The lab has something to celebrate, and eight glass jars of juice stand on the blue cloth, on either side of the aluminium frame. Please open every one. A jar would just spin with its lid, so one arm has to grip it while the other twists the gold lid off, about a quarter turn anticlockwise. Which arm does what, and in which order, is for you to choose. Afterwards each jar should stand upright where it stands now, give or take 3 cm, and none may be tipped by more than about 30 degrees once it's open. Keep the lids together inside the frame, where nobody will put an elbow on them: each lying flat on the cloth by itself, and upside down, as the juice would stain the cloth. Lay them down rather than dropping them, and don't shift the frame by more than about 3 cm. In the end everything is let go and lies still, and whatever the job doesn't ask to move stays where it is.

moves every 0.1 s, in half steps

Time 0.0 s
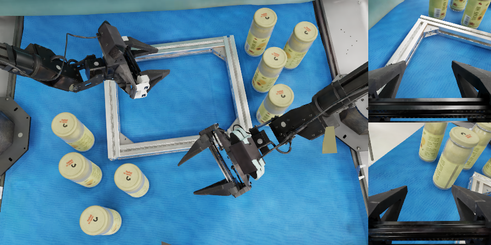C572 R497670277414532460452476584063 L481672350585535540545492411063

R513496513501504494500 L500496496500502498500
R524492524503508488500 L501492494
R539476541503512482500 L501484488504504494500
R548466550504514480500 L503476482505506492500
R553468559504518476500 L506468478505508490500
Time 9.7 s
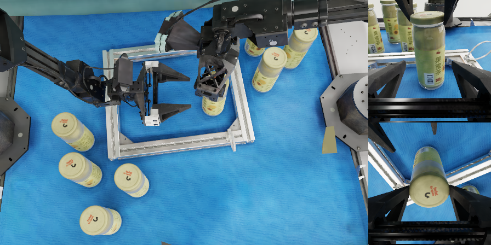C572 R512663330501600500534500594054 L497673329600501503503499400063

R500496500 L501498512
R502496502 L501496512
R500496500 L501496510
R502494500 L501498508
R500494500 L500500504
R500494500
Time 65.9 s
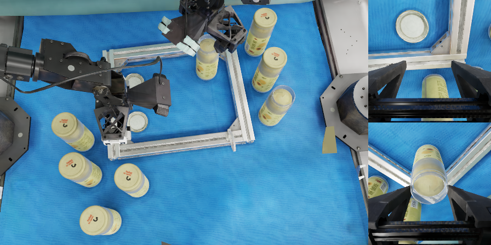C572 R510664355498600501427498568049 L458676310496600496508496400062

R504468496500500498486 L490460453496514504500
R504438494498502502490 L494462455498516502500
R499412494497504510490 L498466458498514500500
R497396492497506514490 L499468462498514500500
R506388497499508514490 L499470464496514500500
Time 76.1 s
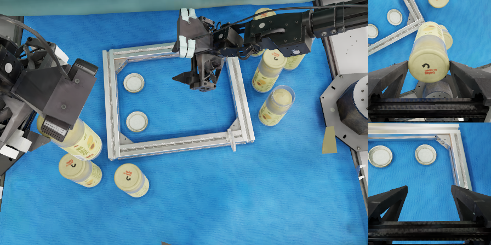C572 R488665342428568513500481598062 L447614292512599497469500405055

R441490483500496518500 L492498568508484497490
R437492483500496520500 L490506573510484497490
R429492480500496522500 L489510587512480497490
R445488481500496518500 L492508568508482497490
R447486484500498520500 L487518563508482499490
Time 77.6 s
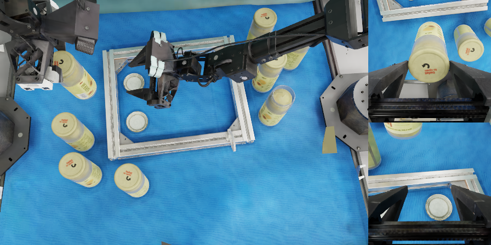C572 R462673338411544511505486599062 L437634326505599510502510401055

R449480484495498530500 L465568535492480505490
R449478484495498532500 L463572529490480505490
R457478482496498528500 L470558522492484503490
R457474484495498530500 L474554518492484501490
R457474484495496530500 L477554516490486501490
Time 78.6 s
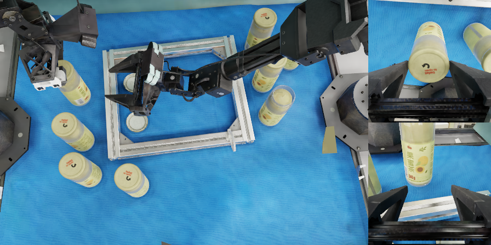C572 R448677336402516510509496599062 L428656334501600501520500402055

R477466486498498520500 L494522503
R475468486498498520500 L496522502
R473468486496498522500 L496522502
R477466486498496518500 L496518502
R477464486498496518500 L496518502
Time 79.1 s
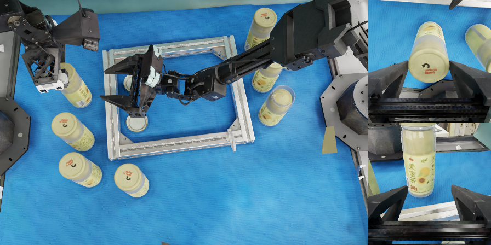C572 R445677336401508510510499600062 L428659334501600501521500402055

R477468484498496518500 L496520502
R479468488498498518500 L496518502
R483466485499496514500 L496514502
R487464485499496510500 L496508502
R489464487501498508500 L496506502
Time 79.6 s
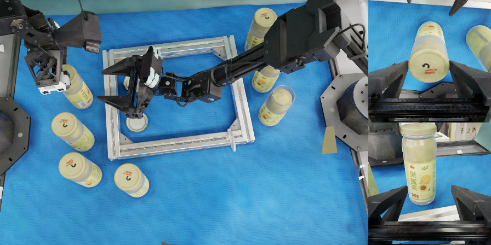C572 R444677336401504509509501600062 L428661334501600501521500402055

R489462487501498508500 L494506501
R489464487501498508500 L496506502
R491466485503496508500 L496504502
R493470489501498506500
R494474496501498506500
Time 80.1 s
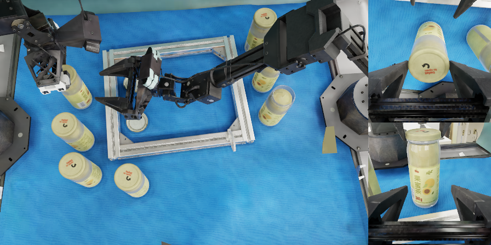C572 R443676334400503508508501600062 L427662334501600500522500402055

R496476498
R498480500
R498484500
R500490500
R500494500
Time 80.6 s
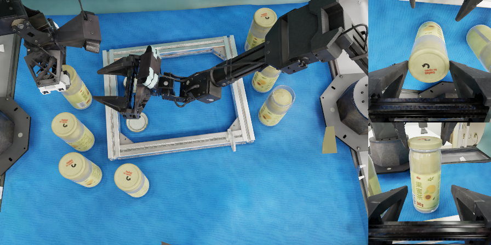C572 R442673334400500508508501600062 L427662334501600500522500402055

hold
hold
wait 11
R490506495500498498500
R483512493500496498500
R471516492
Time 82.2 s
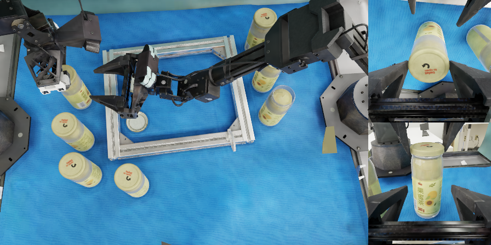C572 R440671334400499507507500600062 L427662334500600500522500402055

R462524495500496496500
R456532496498496496500
R450532498499498494500
R452530502
R452530502
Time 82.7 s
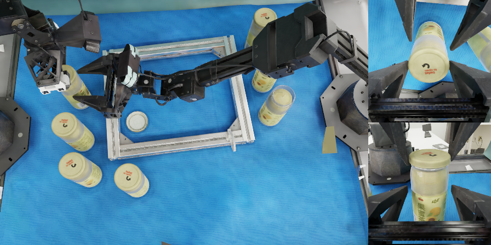C572 R430671333400499505505500600062 L427662334500600500522500402055

R460532501498498496500
R464530497
R478528498
R490528499
R498524500
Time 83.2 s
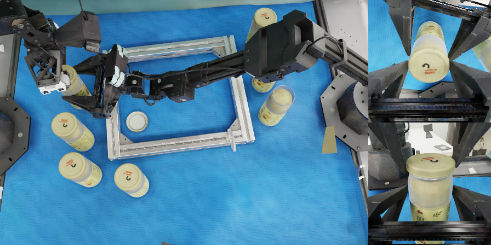C572 R425672333400499504504500600062 L427662334500600500522500402055

R500526502
R500524500
R500518500
R500510500
R500504500
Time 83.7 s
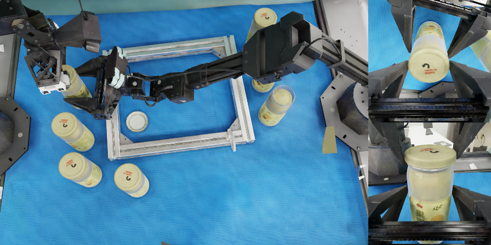C572 R425675333400501504504500600062 L427662334500600500522500402055

hold
hold
R500500500500500500478
R500500502500500500478
R500498502500500500487
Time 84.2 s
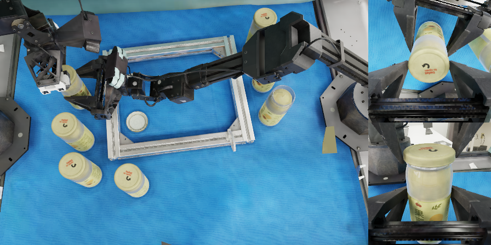C572 R425675333400501504504500600054 L427662334500600500522500402055

R500498500500500502486 L500500500500498500490
R500496500500500502486 L500500500500484500490
L502500500500470500490
L502500500500450500490
L500500500500436500490
L500500500500422500490
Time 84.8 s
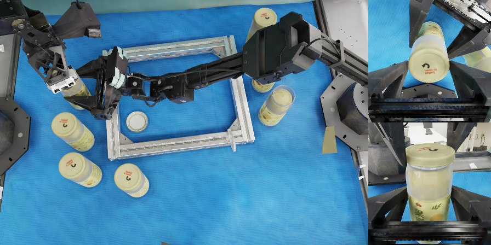C572 R425675333400500504504501600054 L427662334500600500555500416055

L502498500500412498490
R500496500 L500500498500398498490
R500494500 L500498500500388498490
L500500500500382500490
L500500498500380500490
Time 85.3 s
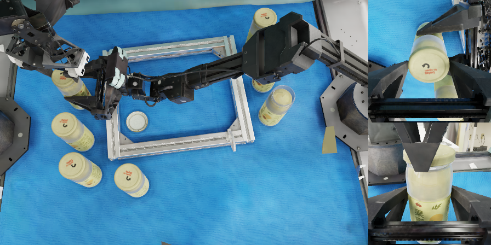C572 R425675333400500504504501600054 L427662334500600500598500479055

L500498500500384500490
L502498498500388498490
R500494502 L502488498500432498490
R500494502 L502480498500474500490
L500480498
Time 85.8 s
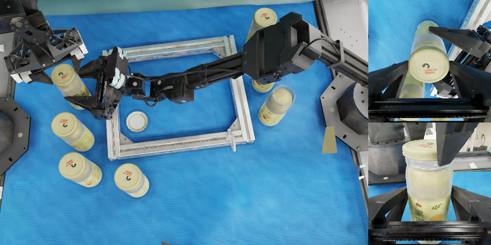C572 R425675333400500504504501600054 L427660334500600500589500546055

L502480498
L502480500
L502480498
L502480500
L502480498
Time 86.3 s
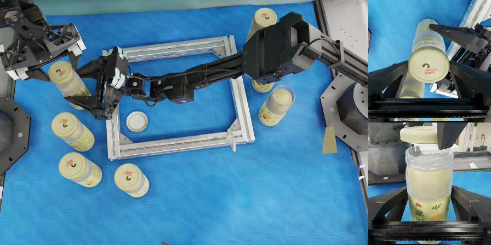C572 R425675333400500504504501600054 L427657334500600500588500547055

L502482498
L502488500
L502492500
R500496502 L504494500
L504496500
L502496498
L502496498
hold
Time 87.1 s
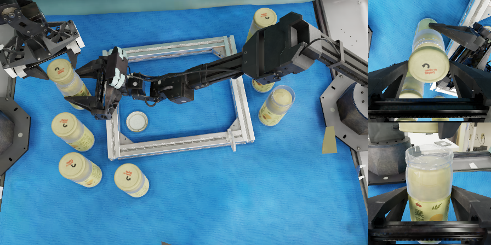C572 R425675333400500504504501600054 L427655334500600500588500547055

hold
hold
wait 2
R500498500500500500514 L510498497503504492490
R500500500500500500509 L520494496505506484490
R500500500500500500507 L531492491508510479490
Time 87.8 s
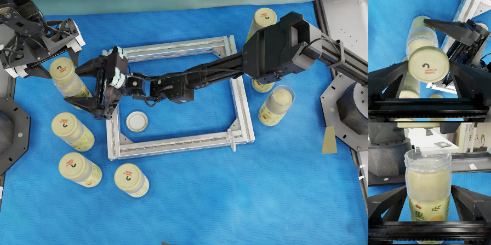C572 R425675333400500504504501600061 L430653334506600502589493546055

L539492487508514475490
R510496503500502500500 L546494484510516471490
R520490504498502502500 L550494482511516467490
R538494503 L556496479511516465490
R550500502498502500500 L558498477511516463490
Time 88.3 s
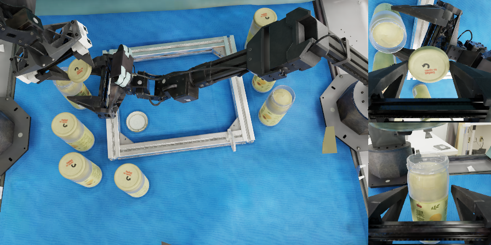C572 R427672333400498504504501600062 L440650332529595509588470536055

R564506499 L562500475513516463490
R576510498500504498500 L564500475513516463490
R583506497501502492500 L560502477511514467490
R586504485501498486500 L556502479508512471490
R574504482501498486500 L546504482508510477490
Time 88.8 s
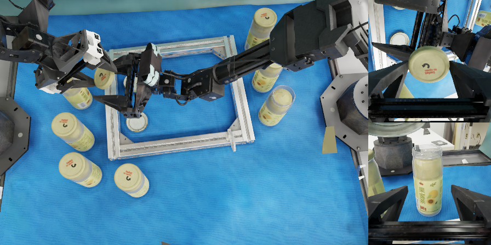C572 R445670333400502506506501600062 L455648327557581513578441523055

R574504480501496484500 L542506483506508478490
R579506472500494480500 L542508483506508478490
R583504471500494476500 L544506484506508478490
R556510477500496482500 L527508488505506486490
R556514477500496482500 L527510488505506488490
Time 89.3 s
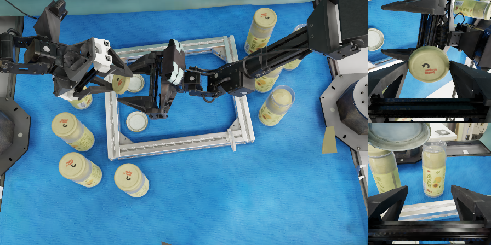C572 R459666330401512503503499600062 L464646324570570513568429516055

R568512474500496480500 L531508487505506484490
R581506471502494478500 L540506483506508480490
R556512477502494482500 L527508488503506486490
R556512477501494484500 L527508490503506486490
R566510475500496482500 L531506489505506482490
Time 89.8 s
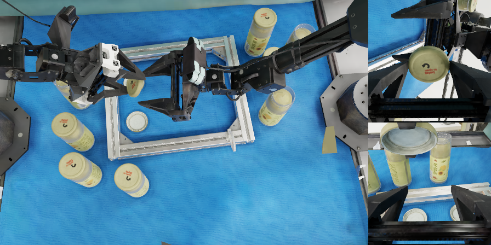C572 R472662326402520501500498600062 L471645322579559512558420512055

R571502470499494484500 L533506485506506478490
R571494472499494490500 L536502483506508476490
R570490476499496494500 L537502485506506476490
R564490479498496496500 L533502487506506478490
R558488477498496502500 L531502487506506476490
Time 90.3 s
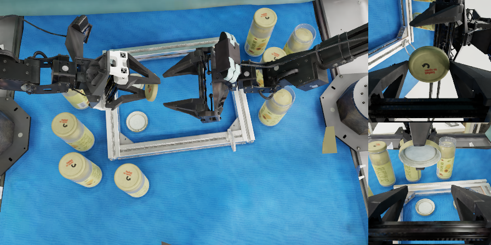C572 R486652321402520498497498600062 L480644319589543511543410508055

R558482479497496508500 L529498488506506474490
R550486480497496508500 L525498490506506476490
R546482482497498510500 L525492490506506474490
R540488483497498510500 L521492492504504474490
R536490483497498510500 L519492492504504476490
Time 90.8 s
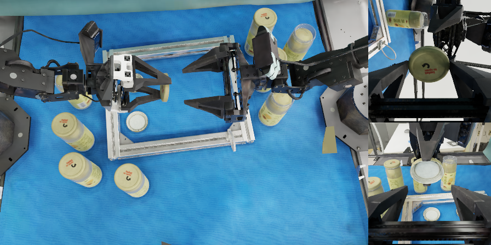C572 R496642318400507496496500600062 L486641317596526510525403504055

R521508488 L509496493503502486490
R519510488498498502500 L513486491504502480490
R521504486498496506500 L521476492504502472490
R511512485 L519478494504502474490
R499526490 L515480493504502480490
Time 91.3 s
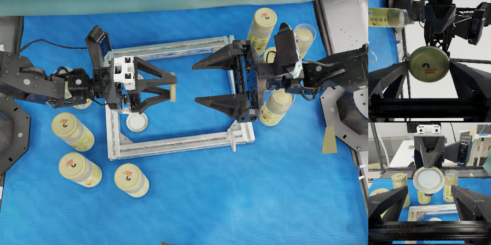C572 R501634316400496495495501600062 L490637316599508509508400503055

R491536493501500490500 L510480497503502486490
R487538493501500490500 L510482495503502486490
R487538493501498490500 L508484497505502488490
R486538495499498490500 L504490498503500492490
R486534495499498490500 L502490498
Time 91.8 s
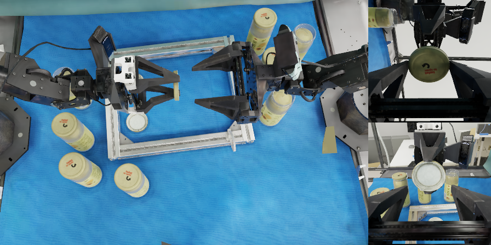C572 R501635316400496495495500600062 L492635316600502508502400502055

R486534497499500490500 L502492498
R488534497501500490500 L502494500
R488534497501500490500 L500494500
R490524497501500494500 L500496500
R494516498
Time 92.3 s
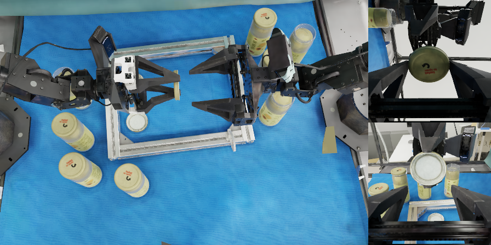C572 R499639316400500495495501600062 L492634315600501508500400502055

R498508498
R500504498
hold
hold
hold
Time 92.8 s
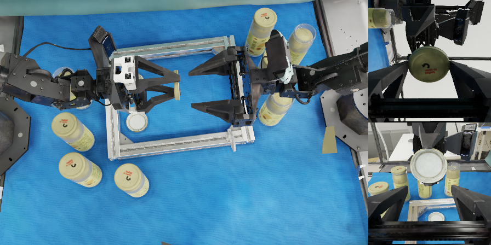C572 R499639315400500495495501600062 L492634315600500508500400502055

R486500499
R472500498
R464496497
R462492495
R470472495
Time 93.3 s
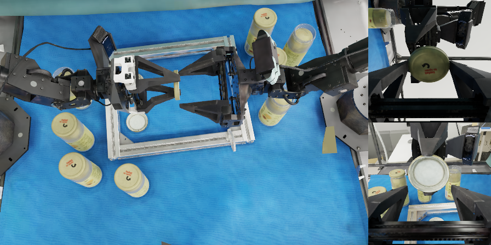C572 R493638315400500495495501600062 L492634315600500508500400502055

R482454497500498502500
R492458499
R498466500
R500484504
R498494504498500500500
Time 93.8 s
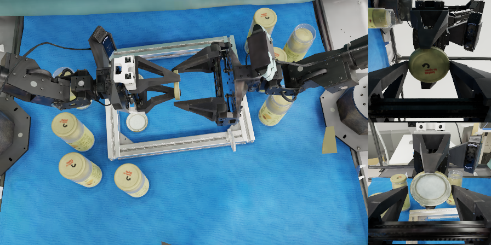C572 R491634314400501494494500600062 L492634315600500508500400502055

R498494504498500502478
R500494504500502502478
R500496504500500500486 L500500504500500500514
R500494502500500502486 L498500504500500500509
R512494505500502502486 L496502504500500500506
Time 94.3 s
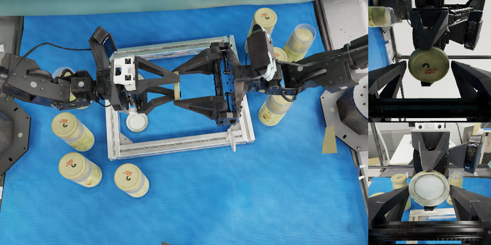C572 R491634314400500494494500600055 L492634315600500507500400501062

R523496508 L492500503
R545516514499504490490 L474500502
R562536521498506478490 L454504500
R548532520498504482490 L460500501
R544546526498506474490 L452502500
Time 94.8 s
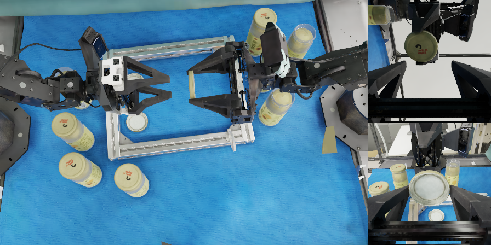C572 R498637316400507495495502600055 L488633314600499507499400501062

R545560536497510464490 L440508501
R544568546496514455490 L429514504501498510500
R542572550496516453490 L427522512504496520500
R538576551496516451490 L428532518507494533500
R532574553496516451490 L430540524513492541500
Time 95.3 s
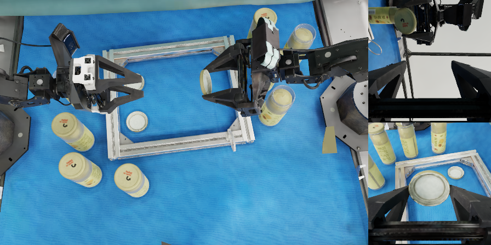C572 R506652324409540503505504600055 L473635315599510509511401498062

R526568554498514454490 L427546528512492547500
R518560554498514456490 L427546530510492549500
R513560555498514456490 L429548532510492549500
R511562555498514454490 L429546532508492551500
R510560553496514453490 L431542532506492551500
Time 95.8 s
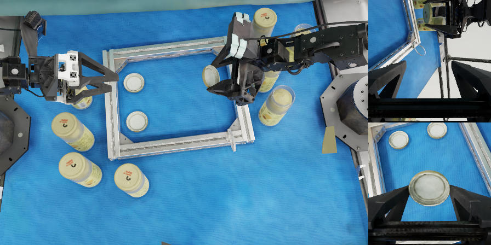C572 R510666335429569510516502599055 L458642321589543516544411491062

R510556551496512453490 L433536535504494549500
R508552549494510455490 L437528531498494546500
R508550549492510455490 L441526529498492546500
R508546545492510455490 L446522528498496544500
R509542541492508455490 L447522528498498544500
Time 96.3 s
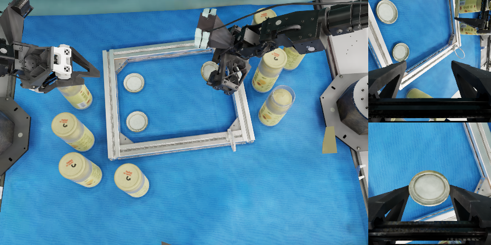C572 R511678344457590509523501597055 L445647327570569519571431490062

R511540537490508453490 L452520526496498544500
R511534537490508455490 L456518524494498544500
R513530533490508457490 L460520523494502544500
R514528529490508457490 L460518521494504544500
R512526523491508463490 L464516519492504544500
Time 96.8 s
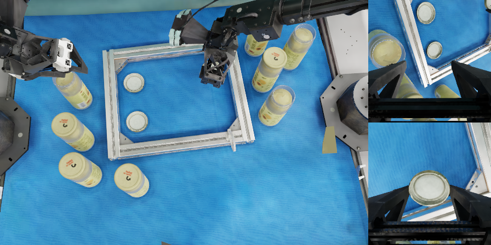C572 R512687349490599503527500596055 L436650331546588515589456489062

R512524519493508469490 L466516517488504543500
R509522515495506484490 L469516515488508543500
R505518512499504492490 L471512514489508541500
R501508510 L479508508492506529500
R501506508 L481506508492504525500
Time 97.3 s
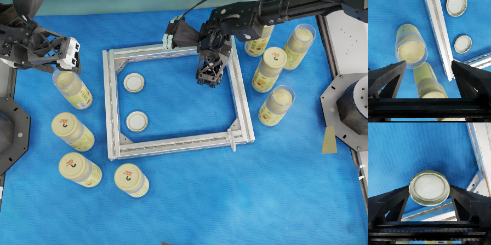C572 R513692351501600500529500596055 L431652333521597507597480485062

R501506508 L481506508492506527500
R499508508 L479506508492506529500
R501508506 L479506506492506527500
R503510508 L479506508492506525500
R503504508 L485504507495502518500
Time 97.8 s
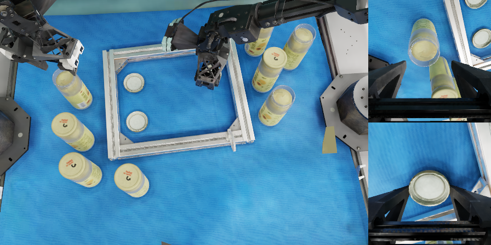C572 R512695351500600500529500596055 L428653334505600501598495479062

R503500508 L490502505497500510500
R505496508 L492502503499498506500
R505494506 L494502503
R503494506 L496502504
R505494506 L496502502
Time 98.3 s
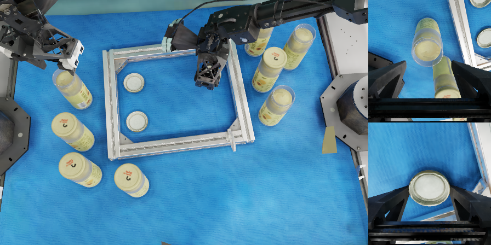C572 R512696351500600500529500596055 L427653334501600500598499478062

R505494506 L498502502
R504494504
R502494500
R500494500
R500494500
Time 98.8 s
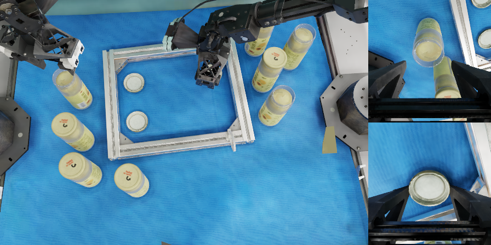C572 R513695352501600500530500595055 L427653334500600500598500479062

R500496502
hold
hold
hold
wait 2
R500500500500500502514 L497508492496500498500
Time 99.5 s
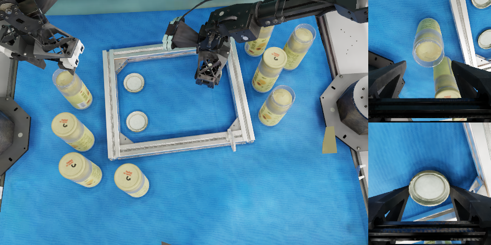C572 R513695352500600500530500595055 L427653334500600500598500479062

R502500500500500500509 L495516486494500498500
R502500498500500500507 L493526483
L491532487
R498476500 L493538489
R494452501500500502500 L493540489
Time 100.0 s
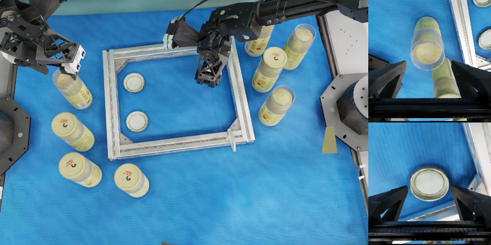C572 R513693352501600500530500595062 L427657333502600499598497480062

R490438501501498508500 L495540492
R482436502503498514500 L495538492
R480444500504498518500 L495526492
R480452498506498521500 L493518489
R482460495508496523500 L493510489
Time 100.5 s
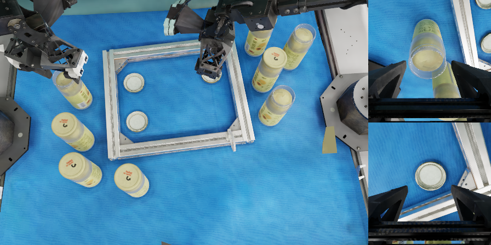C572 R511682352491600503530500595062 L427662333502600499598497480062

R485466491508496523500 L495508492
R485472487508496525500 L495506494496502502472
R485476483506494525500 L495506494498502502472
R484478479508494527500 L494504496498502502484
R486480479508494527500 L494504498498502502486
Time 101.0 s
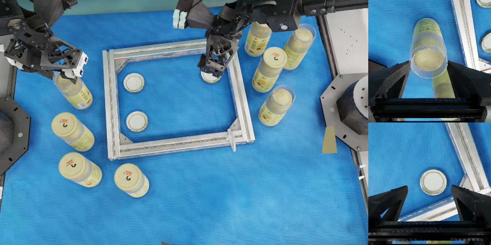C572 R508674351470595509529500596062 L427662333502600498598497480048

R484480477508492527500 L496486496498502502486
R484480477508494527500 L494468498498500502486
R486484479506494525500 L504440496504506498490
R486486479506494525500 L516418497509512493490
R490492481504494518500 L518428498511512491490
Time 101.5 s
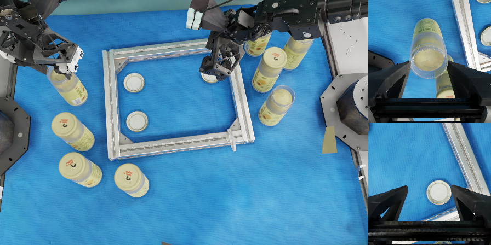C572 R506669349452587513526500596062 L427654332501600499597499477048

R490492481505494516500 L523428490511516491490
R490494481503494514500 L529422488513520489490
R490494481505494516500 L533412487513522487490
R490494481505494516500 L536410479513524487490
R490492481505494516500 L536412475513526489490
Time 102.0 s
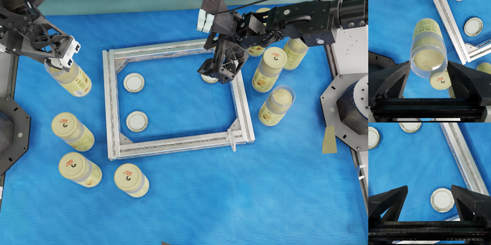C572 R505666346441579515524500597062 L432639330507600506593496464048

R490494479503494514500 L537412471511528489490
R491498483501496510500 L528436478509520491490
R491498483501496510500 L527442470507520493490
R491496483503496512500 L527440460505524492490
R490494481503494516500 L532432449505528492490
